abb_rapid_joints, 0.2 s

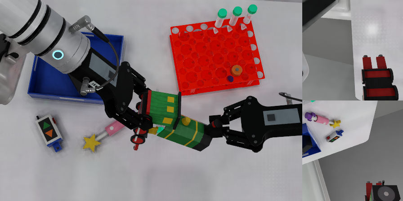R joints 81 60 -48 79 59 89 43, 296 -73 334, -3 97 -24, -93 5 35, 16. L joints -117 -76 73 -49 122 102 98, 317 41 369, -31 -63 -71, 93 -7 -35, 48. Camera 172 31 932, 27 0 -96, 0 -100 0
T_ROB_R: MoveAbsJ [81.3,60.2,-47.9,78.7,59.1,88.6,42.7], vmax, fine, tool0;
T_ROB_R: g_MoveTo 15.8;
T_ROB_L: MoveAbsJ [-116.7,-75.9,72.5,-49.4,122.4,101.9,98.1], vmax, fine, tool0;
T_ROB_L: g_MoveTo 47.9;

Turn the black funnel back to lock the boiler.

T_ROB_R: MoveAbsJ [75.1,63.4,-45.3,77.2,61.4,90.8,38.6], vmax, fine, tool0;
T_ROB_R: g_MoveTo 0.0;
T_ROB_L: MoveAbsJ [-111.0,-73.4,69.8,-56.0,118.8,100.3,106.4], vmax, fine, tool0;
T_ROB_L: g_MoveTo 3.9;
